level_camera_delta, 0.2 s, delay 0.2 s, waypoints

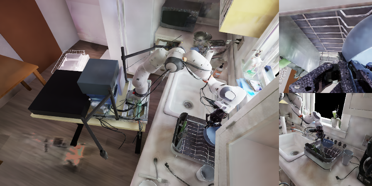R 488 944 421, -55 70 -45, 76 20 -62, 6. Camera 1097, 0 79 62, 100 0 0

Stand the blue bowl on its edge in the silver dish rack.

R489488505500500501494
